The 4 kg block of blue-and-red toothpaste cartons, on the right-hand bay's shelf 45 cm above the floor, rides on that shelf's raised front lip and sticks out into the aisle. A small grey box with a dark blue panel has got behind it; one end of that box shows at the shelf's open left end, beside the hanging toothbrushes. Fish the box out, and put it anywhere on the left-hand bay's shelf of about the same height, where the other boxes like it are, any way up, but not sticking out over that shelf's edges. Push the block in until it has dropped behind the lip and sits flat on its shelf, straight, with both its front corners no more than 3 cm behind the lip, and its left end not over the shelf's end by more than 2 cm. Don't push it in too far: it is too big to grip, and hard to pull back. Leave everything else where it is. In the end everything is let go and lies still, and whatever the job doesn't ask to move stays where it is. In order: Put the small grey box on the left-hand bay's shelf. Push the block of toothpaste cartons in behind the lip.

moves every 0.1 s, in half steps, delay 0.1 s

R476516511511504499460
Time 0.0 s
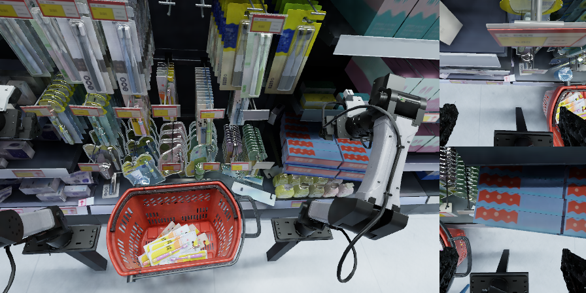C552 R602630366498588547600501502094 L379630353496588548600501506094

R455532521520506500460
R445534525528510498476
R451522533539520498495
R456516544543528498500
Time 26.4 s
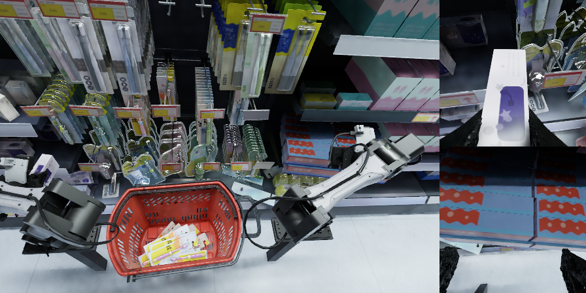C552 R619647359509569571599490496094 L369677349502551586600506494032

R502556490515474524500 L458522510509474487490
R524558485518482525500 L449526513507468486490
R506552493517482527500 L458522508505474487490
R502552504522482525500 L476514505504482489490
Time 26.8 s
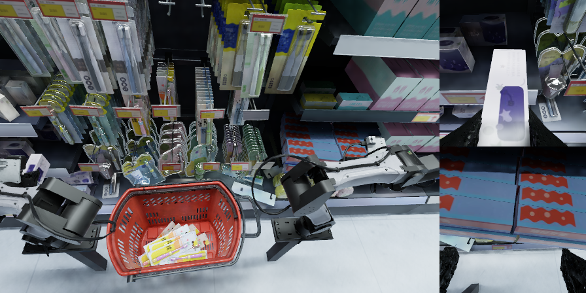C552 R629653356507568573600491499094 L362680351492548587600505506032

R505554506528486522500 L492510502504490489490
R519556507532490523500 L504512500501494488490
R510546508529492520500 L510516498500496487490
R502540514528490518500 L514516498500496487490
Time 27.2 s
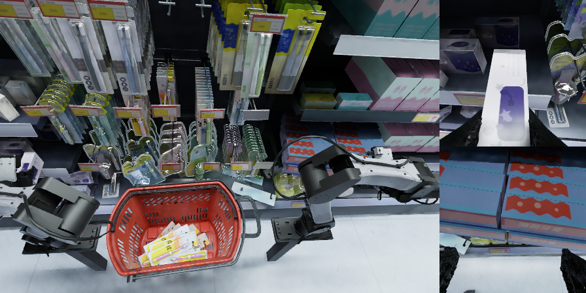C552 R636660354502563578600494502094 L358679352488547587599506511032

R494534516530492517500 L514516496500498487490
R494536516529494520500 L514516498501498488490
R489538514526496523500 L514516498501498488490
R484530514523496522500 L516516497501498488490
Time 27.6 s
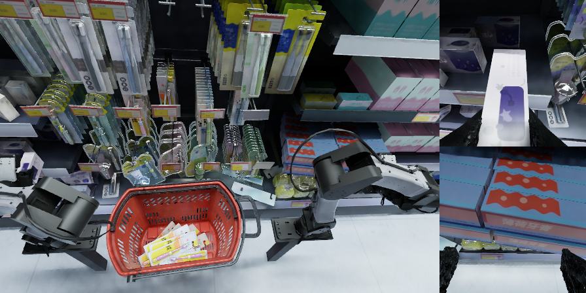C552 R641664355502557582600492504094 L358679352488547587599505511032

R480526514524496524500 L516516497501498488490
R477526513522496525500 L516516497501498488490
R475528512521498528500 L516516497501498488490
R473526512521498528500 L516516497499498489490
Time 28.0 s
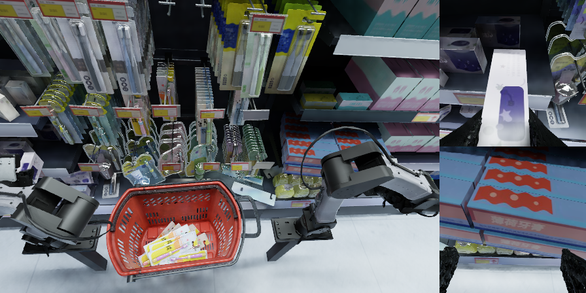C552 R645666355501554584599490505094 L358679352488547587599505512032

R472526511521498528500 L516516497499498489490
R467522510519498527500 L516516497499498489490
R463518510517498527500 L515516495500498487490
R458514510515498528500 L516516497500498487490
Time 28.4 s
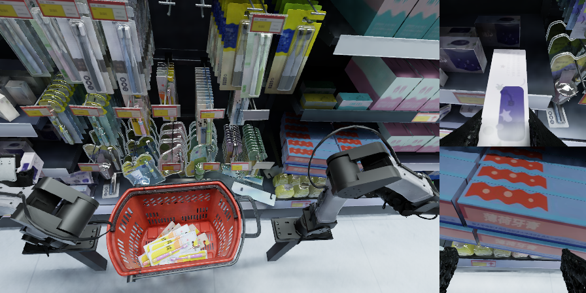C552 R647668355502551586599489505094 L358679352488547587599505512032

R458516510515498528500 L516516497501498488490
R458516508516498530500 L516514497501498488490
R458516508514498531500 L516516497501498488490
R456516509514498531500 L516516497501500488490
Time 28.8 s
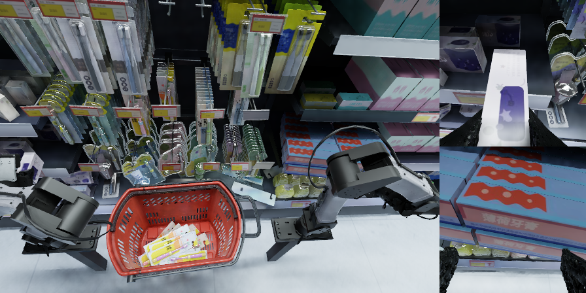C552 R647668355502551586599488505094 L358679352488547587599504512032

R456514509514500531500 L516516497501500488490
R456514509514500531500 L516514497501500488490
R456514509514500531500 L516514497502500490490
R456514509514498531500 L516514497502500490490
R456514509514498531500 L516512497502500490490
R459512508513500529500 L516512497500500491490
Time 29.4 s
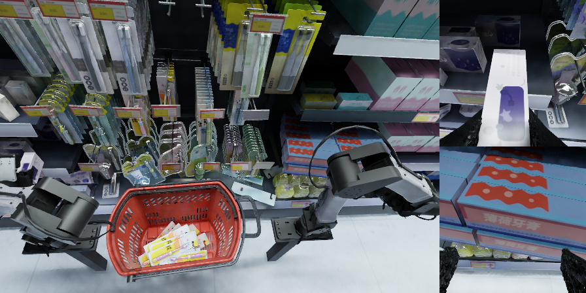C552 R646669356501550587599489505094 L358679352488547587599504512032

R461508507512500527500 L516514497502500490490
R461508507510500526500 L516514497502500490490
R464506508510500526500 L516512497502500490490
R464506508510500526500 L516514497502500490490
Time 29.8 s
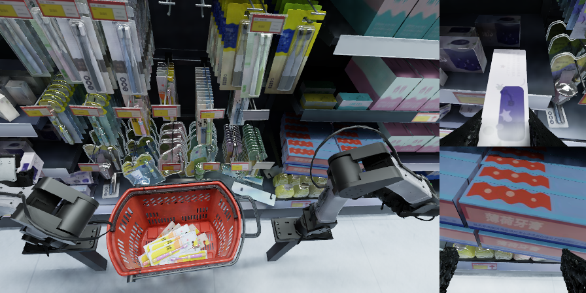C552 R646669356501549587599491505094 L358679352488547587599504512032

R464506508510500526500 L516514497502500490490
R464506508510498526500 L516512497502500490490
R464506508509498524500 L516512497502500490490
R468506506509500524500 L516514497502500490490
R469506505508500523500 L516514497502500490490
R469506505508498523500 L516514497502500490490
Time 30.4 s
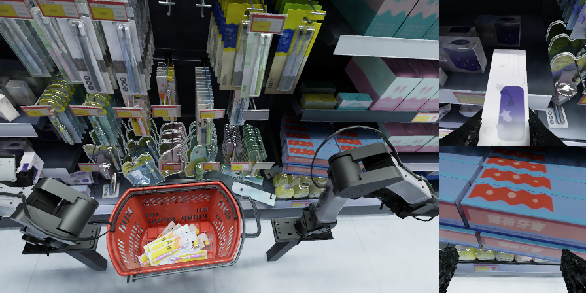C552 R645669356500548588600492505094 L358679352488547587599504512032

R471506504507498521500 L516512497502500490490
R471506504506498522500 L516514497502500490490
R471504504506500522500 L514510498500500491490
R471504504506500522500 L512508497501500493490
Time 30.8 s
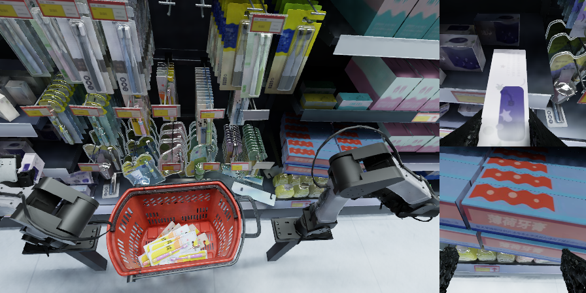C552 R645669356499548588600492505094 L358680352488548587599504512032

R471504504506500522500 L512508497501500493490
R471504504506500522500 L512508497501500493490
R471504504506500522500 L512506497501500493490
R473504504505500520500 L512508497501498493490
R479502503505500515500 L513508499500500491490
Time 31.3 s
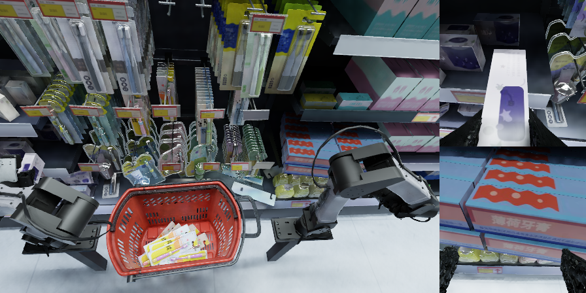C552 R644670356498547588600496505094 L358680352488548587599503512032

R487502501502500510500 L513508499500500491490
R491500500501500506500 L510506498500500491490
R491500500 L510506498501500493490
R493500499 L510506498501500493490
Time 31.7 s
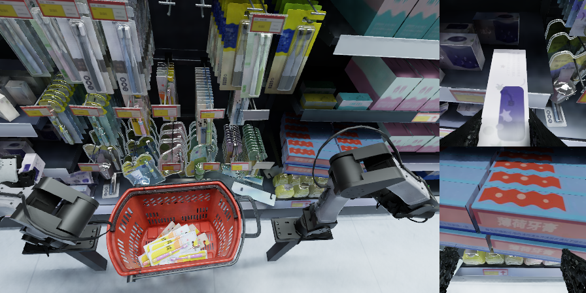C552 R642670357496546589600499504094 L358681351488548587599503512032

R494500501 L511504499501500493490
R494500501 L513504499501500493490
R494502501 L510504498501500493490
R494502501 L510506498501500493490
R494502501 L508510527501500493490
R494500501 L507514558502502495490
R496500500 L501514561
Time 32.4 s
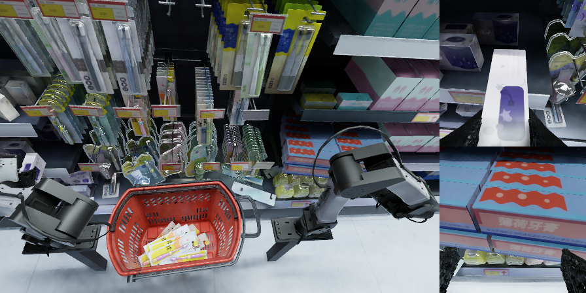C552 R642670357496546589600500504094 L360681354491548587600502509032

R496500500 L482510566502494499490
R496500500 L468504570502488504490
R496500500 L470500564503488507490
R496500500 L468498561504488509490
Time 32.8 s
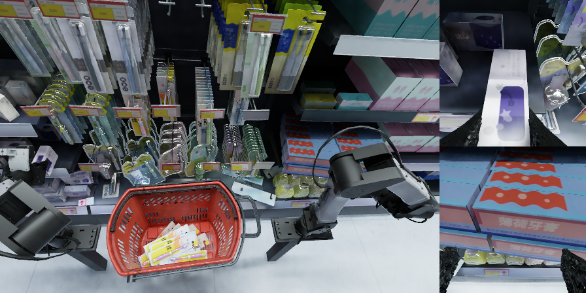C552 R642670357496546589600500504094 L362686365498550587600498503032

R496500500 L463492554507486510490
L469494552507488510490
L471486542507490510490
L469484534509490511490
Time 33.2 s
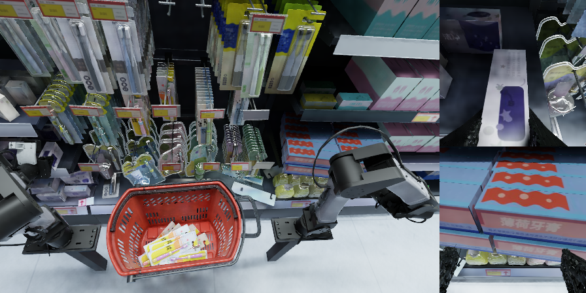C552 R642670357496546589600501504094 L362689372497552586600498504032

L471488529509490509490
L474492525506492508490
L478492519505492506490
L480490518506494508490
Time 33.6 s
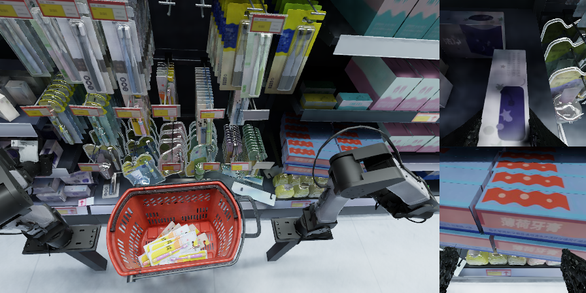C552 R642670357495546589600501504094 L360691375495551586600500506032

L481492520508494507490
L484498518507494506490
L484498518507494506490
L488498512504494505490
